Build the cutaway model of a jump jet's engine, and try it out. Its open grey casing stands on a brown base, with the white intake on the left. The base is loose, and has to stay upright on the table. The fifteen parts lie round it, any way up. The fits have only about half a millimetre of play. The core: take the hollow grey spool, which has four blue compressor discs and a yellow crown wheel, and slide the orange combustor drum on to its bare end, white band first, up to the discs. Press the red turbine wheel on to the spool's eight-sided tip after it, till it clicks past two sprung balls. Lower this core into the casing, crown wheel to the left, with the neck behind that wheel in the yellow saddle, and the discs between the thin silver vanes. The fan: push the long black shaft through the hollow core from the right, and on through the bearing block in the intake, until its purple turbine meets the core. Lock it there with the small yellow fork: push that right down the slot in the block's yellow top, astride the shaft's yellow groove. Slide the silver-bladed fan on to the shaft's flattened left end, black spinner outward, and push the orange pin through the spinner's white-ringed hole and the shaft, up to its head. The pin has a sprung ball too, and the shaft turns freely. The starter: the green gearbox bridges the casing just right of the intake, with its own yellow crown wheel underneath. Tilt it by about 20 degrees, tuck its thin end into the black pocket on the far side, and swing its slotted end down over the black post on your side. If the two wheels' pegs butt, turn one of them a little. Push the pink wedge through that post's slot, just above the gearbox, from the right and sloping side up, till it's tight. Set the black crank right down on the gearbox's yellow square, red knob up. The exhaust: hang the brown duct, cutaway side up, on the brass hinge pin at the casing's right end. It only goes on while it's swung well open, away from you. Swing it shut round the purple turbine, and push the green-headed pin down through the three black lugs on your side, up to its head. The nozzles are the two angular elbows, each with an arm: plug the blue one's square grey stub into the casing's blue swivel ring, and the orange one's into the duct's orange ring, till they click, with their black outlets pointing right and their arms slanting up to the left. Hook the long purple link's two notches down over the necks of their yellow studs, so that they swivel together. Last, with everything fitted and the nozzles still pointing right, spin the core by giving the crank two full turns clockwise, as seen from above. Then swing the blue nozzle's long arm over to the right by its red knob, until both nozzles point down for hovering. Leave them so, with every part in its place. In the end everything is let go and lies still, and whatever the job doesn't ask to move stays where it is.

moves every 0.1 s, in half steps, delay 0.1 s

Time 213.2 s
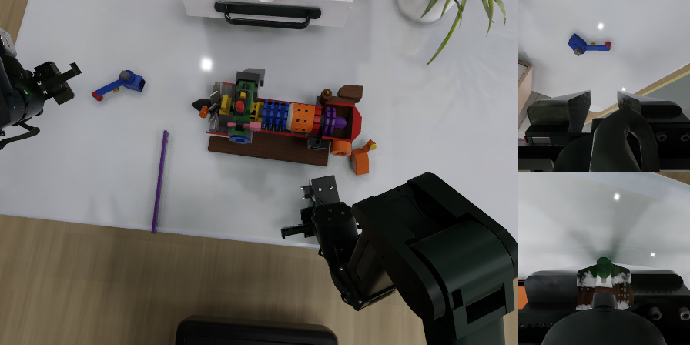C576 R534694281488577563402502480015 L419644321491582557409516461035

R500500500500500500486
R500500500500500500486
R500486500
R500472500
R500460500
R500458498
R500466498
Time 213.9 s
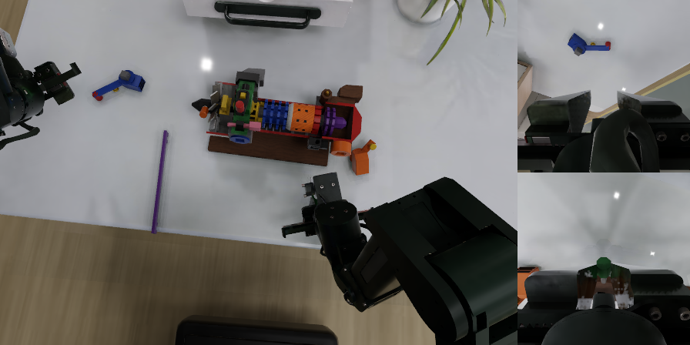C576 R534688282488577563402502479015 L419644321491582557409516461035

R500474498
R502488496
R502496496
hold
hold
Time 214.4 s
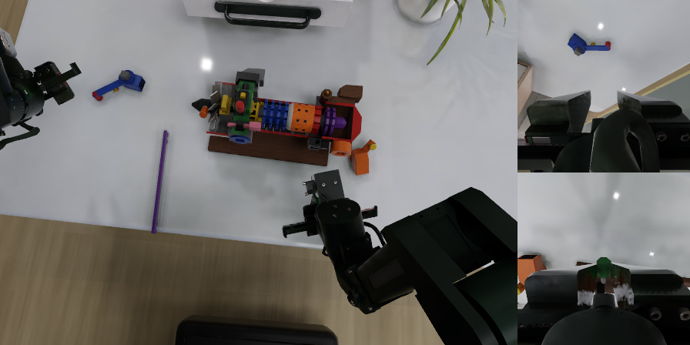C576 R534685281488577562402502479015 L419644321491582557409516461035

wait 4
R500492496491512511490
R497482490479524519490
R495474490468536532490
R495472490458542538490
R498470494454546541490
